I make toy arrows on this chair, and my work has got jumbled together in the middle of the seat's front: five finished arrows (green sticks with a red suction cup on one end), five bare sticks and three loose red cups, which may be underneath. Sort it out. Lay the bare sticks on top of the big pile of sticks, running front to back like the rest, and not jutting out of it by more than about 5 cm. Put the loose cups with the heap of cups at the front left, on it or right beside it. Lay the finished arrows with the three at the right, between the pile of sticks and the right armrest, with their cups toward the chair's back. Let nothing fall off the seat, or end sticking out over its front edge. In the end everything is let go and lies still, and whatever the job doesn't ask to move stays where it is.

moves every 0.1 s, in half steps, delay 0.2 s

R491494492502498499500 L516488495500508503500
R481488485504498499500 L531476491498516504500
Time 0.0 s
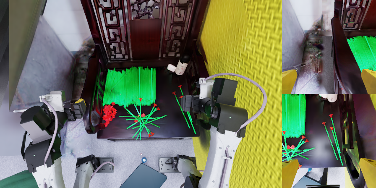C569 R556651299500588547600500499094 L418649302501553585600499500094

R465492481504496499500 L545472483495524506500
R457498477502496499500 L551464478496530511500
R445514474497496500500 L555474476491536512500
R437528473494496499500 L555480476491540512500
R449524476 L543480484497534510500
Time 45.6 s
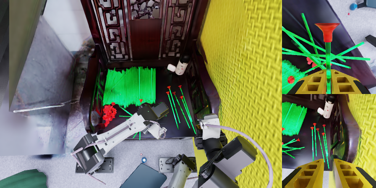C569 R557645274509563577597476508014 L500702282496600503441499419004

hold
L514492515504488495496
L526486528504476489496
L532488536505462486496
L530502535501452489496
L527516532497448492496
L530526533495444494496
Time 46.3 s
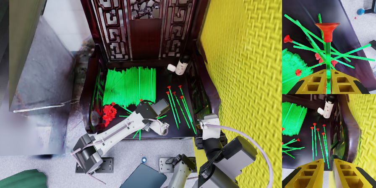C569 R557645274509563577597476508014 L503697286502600507451507413004

L531530534494444492496
L533528533493442490496
L533526533491442489496
L534526532490442487496
L534526532490442487496
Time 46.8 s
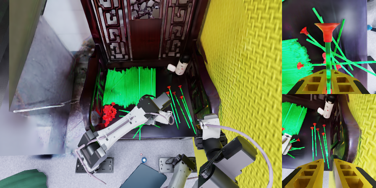C569 R557645274509563577597476508014 L508696293506599510483511402004

L534528532487442487496
L537530532487444487496
L537532532487444487496
L537532532487444487496
L536532533486444485496
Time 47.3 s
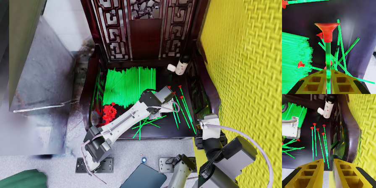C569 R557645274509563577597476508014 L514695300512599512519509402004

L536534533486442485496
L536536533485442487496
L536538533483444485496
L536538533483444485496
L534540534483444485496
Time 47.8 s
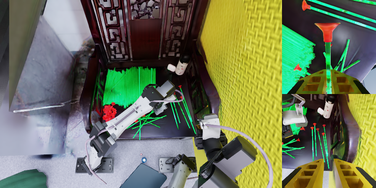C569 R557645274509563577597476508014 L520695308518597514552503414004

L537540535483444485496
L536542533481446485496
L536544533481446485496
L534548534479446483496
L536550533479446483496
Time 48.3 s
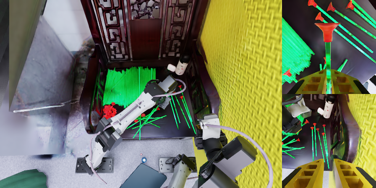C569 R557645274509563577597476508014 L526696315524596516577491437004

L534552532478446484496
L533554530478446484496
L532558531475446484496
L530560530475446484496
L526566528475446484496
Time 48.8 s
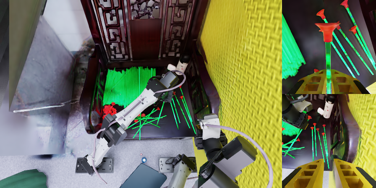C569 R557645274509563577597476508014 L532699322531594517592475470004

L525568523475446484496
L518582514472448486496
L510594507470450490496
L500594497470462497496
L494604492475476504496
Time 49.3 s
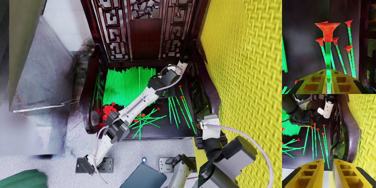C569 R557645274509563577597476508014 L537703329538590521592460503004

L497602492481488505496
L497598492483494508496
L496594491484496509496
L494584492488498507496
L495578494489498506496
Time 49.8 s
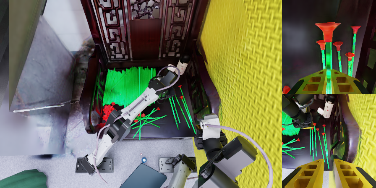C569 R557645274509563577597476508014 L538710329537591519590460515004

L493576490488500507496
L491576489489500509496
L493582490489500509496
L491584489489500509496
L490580487489500509496
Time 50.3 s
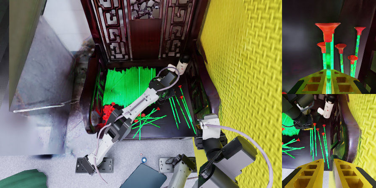C569 R557645274509563577597476508014 L538712330538590519590459515004

L489576486487500510496
L489570486489500509496
L490566487489500509496
L490566487489500509496
L491554489490500507496
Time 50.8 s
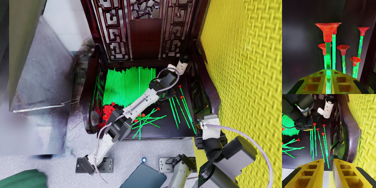C569 R557645274509563577597476508014 L538715330538591519590459516004

L494536492494500505496
L499516496
hold
hold
hold
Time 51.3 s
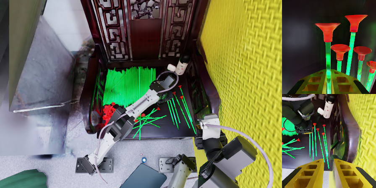C569 R557645274509563577597476508014 L537723328534593515591463517004

hold
R501500502498500501505 L500498500500500500514
R500500500498500501505 L500498500500500500509
L500498500500500500505
hold
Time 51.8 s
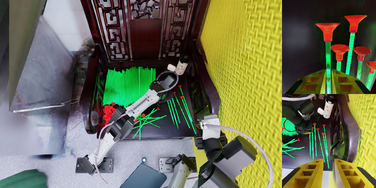C569 R557645274509563577597476508017 L537723328534593515591463518011

hold
hold
hold
R500502507498500504500 L506468505504500495500
R500506513496502511500 L510438510508500491500
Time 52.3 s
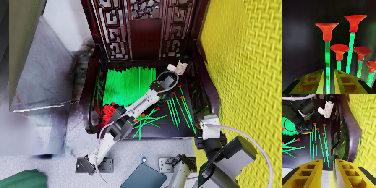C569 R557646274509564576597476509018 L537723328534593515591463518013

R501506514495504514500 L513428513510500490500
R500514523491508522500 L507408515510502490500
R496518531489508529500 L499390516513504490500
R494522535486512534500 L477386515513510490500
R492524536484514535500 L455380514516516491500
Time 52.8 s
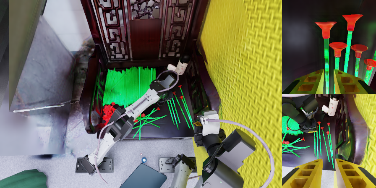C569 R555648277501568573598485512018 L536720328534593514592464518013

R492518529488516527500 L453384514517520492500
R489516526488516524500 L446388506518522494500
R488516524487516523500 L449398499518524494500
R486522528484516525500 L444400493516526495500
R485524529483516523500 L441396492518526494500
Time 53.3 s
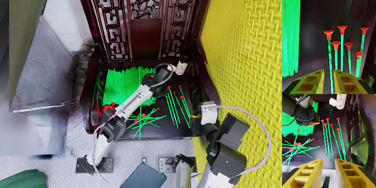C569 R552653283489576564599507509018 L528706330537592516592461511013

R481522527481518522500 L440394491520526493500
R479522526483518521500 L439394486521526494500
R476516528483518518500 L438400482521528494500
R475512529485520517500 L437404477521528494500
R473508531485520517500 L438408475522528496500
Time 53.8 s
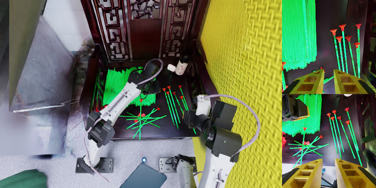C569 R547660289480583553597523501018 L515692329540590517591460498013

R472508529485522514500 L437410470522528496500
R468516527483520513500 L436412466522530496500
R467524526479522511500 L436416463522528496500
R464528522477522510500 L437420460525528496500
R461528522478524507500 L436424456525530496500
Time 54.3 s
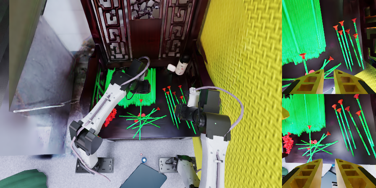C569 R538666295474588539594533489018 L501678325544588519589459481013

R460528520478524507500 L435426451525530496500
R458536514475524504500 L437430447526530498500
R457544510474524502500 L439434443528530497500
R456550506474524499500 L442438441528530497500
R456554501472526496500 L441444437527530499500
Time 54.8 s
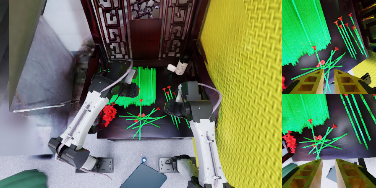C569 R528674297472593525591533477018 L488668318548585523586461466013

R452560496470526493500 L443450433528530501500
R450562493470528490500 L445452431530530500500
R450564490473528488500 L448458429530532500500
R452564486476528485500 L450462425531532501500
R455566484478528484500 L453468422531532501500
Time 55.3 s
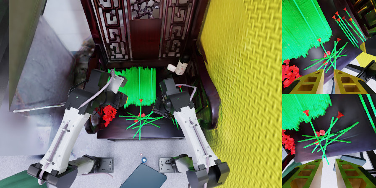C569 R514685297477597507589524461018 L474659305551581528579467449013

R461568479478526481500 L456474420532532503500
R465568477480526480500 L460478418535532503500
R473560478484524482500 L468484429531530504500
R480558480489522483500 L475488434528528504500
R488554481492518483500 L481494442526526505500
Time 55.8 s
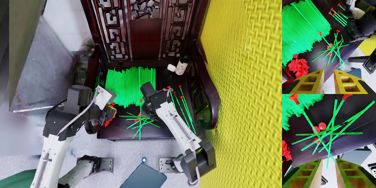C569 R503695293485599497586512451018 L465656291554577533572478434013

R494550482493516485500 L484498447522524503500
R502546486495512486500 L488498454522522503500
R506540491497510490500 L492498460520520503500
R510538493498508491500 L496500465517518502500
R510534493498506491500 L497498470514514502500
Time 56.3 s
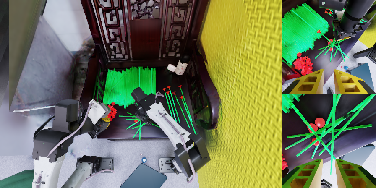C569 R499703290490599493583504444018 L460656282556574537565489425013

R511528491497504492500 L499498476510512500500
R512526493497504492500 L500502480507510500500
R512528496498502494500 L498506481506510501500
R512532496500502493500 L499508478506510501500
R514532495498502494500 L499506478508510501500
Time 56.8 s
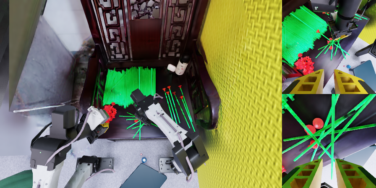C569 R498707290491599493582503443018 L459656278557573538561494421013

R514526492498502494500 L501502482507510500500
R512520493498502494500 L503498488504508499500
R514516495498502494500 L503496490504508499500
R512514496500502493500 L504496492504506499500
R512514496501502494500 L504496492504506499500
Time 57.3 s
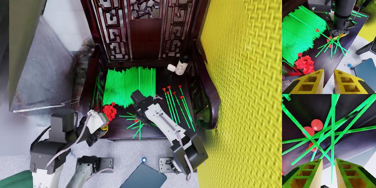C569 R498709290492599492582502443018 L458657276557572539559497419013

R512514496 L504496492503504498500
R510510497 L504496492
R506504498 L502498493
hold
hold
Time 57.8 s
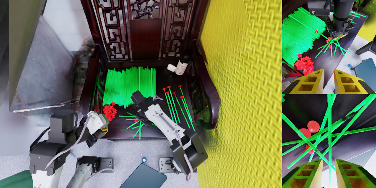C569 R499711289494600492582501442018 L458657275558571539557498418013

hold
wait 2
R498498501507500500500
R500498503513500497500
R502504503518500494500
R505506504521502491500
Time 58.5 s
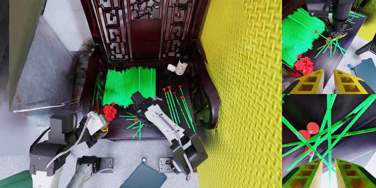C569 R499712289495600494582501442018 L458657275559571539557497418013

R507510502514502492500
R508512501507504492500
R506512505504502495500
R504514502
R504516499
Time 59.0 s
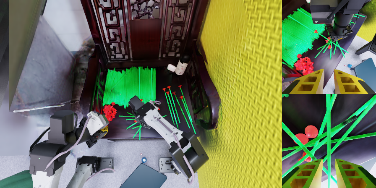C569 R500715289499600502582502442018 L458657275559571539557497418013

R503518498
R503518500
R501516502
R500516500
R500512500
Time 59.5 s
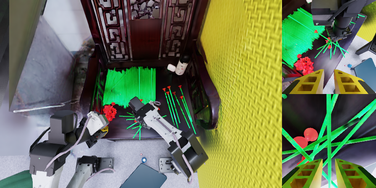C569 R500718290500600503582502442018 L458657275559571539557497418013

R502508499
R503506500
R503506500
R502506499
R502506499
R503504500
hold
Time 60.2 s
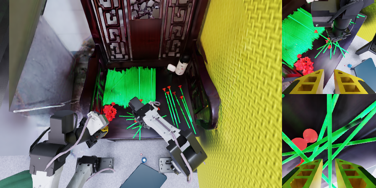C569 R500719290500600502582501442018 L458657275559571539557497418013

hold
hold
hold
R500500500500500500482
R500500500500500500482
hold
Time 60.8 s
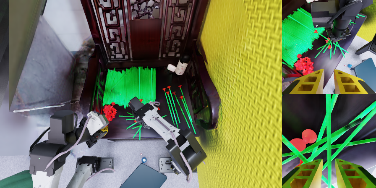C569 R500719290501600502582501442011 L458657275559571539557497418013

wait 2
R494476509504500505497
R486452518509500508497
R486434518509500508497
R483418521512500509497
R488428514509500508497
R493448508506500505497
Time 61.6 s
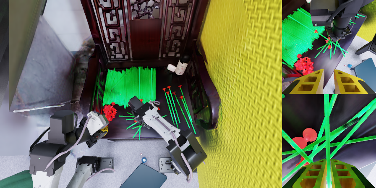C569 R500715290501600502582500442004 L458657275559571539557497418013

R498464501501500502497
R498468504
R493470510505502504497
R491472512506500505497
R490474513506502505497
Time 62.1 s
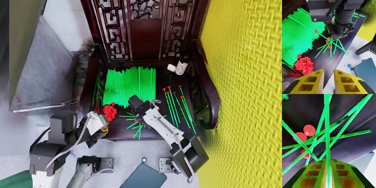C569 R501712289503600499582497442004 L458657275559571539557497418013

R490474513508502507497
R490474513508502507497
R493478510506500505497
R495482506504500505497
R497490502
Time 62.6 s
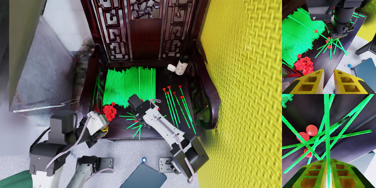C569 R500710289502600501582499442004 L458657275559571539557497418013

R498496501
hold
hold
R501492522504500502497
R504484542506500505497
R508488560507492502497
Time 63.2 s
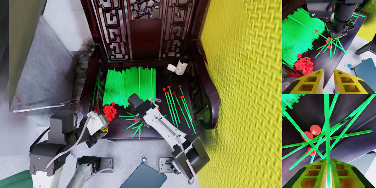C569 R500708290500600503581501442004 L458657275559571539557497418013

R511498564504486499497
R513512570502476493497
R517520578501470492497
R518520577503468490497
R519520581504466489497
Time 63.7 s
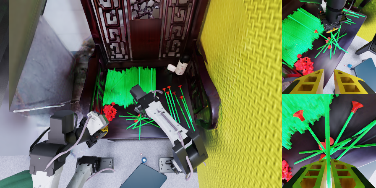C569 R500704303497600509584508446004 L458657275559571539557497418013

R519520584504464489497
R520520588504464489497
R521524587504464489497
R521526587503464488497
R522528584503464488497
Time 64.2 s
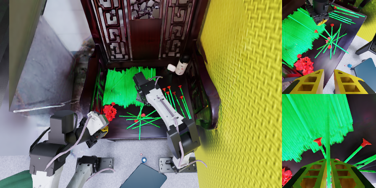C569 R502703322497599515593508465004 L458657275559571539557497418013

R522530584503464488497
R522532584502464486497
R521534570500470487497
R520540565500472487497
R521542560499474488497
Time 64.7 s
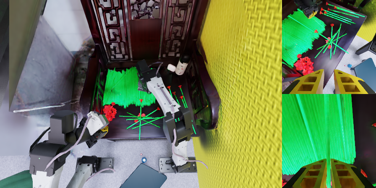C569 R503704338497598520598506482004 L458657275559571539557497418013

R517540545498480491497
R517550532496486491497
R513554527495492494497
R513552523494496495497
R509554511494496495497
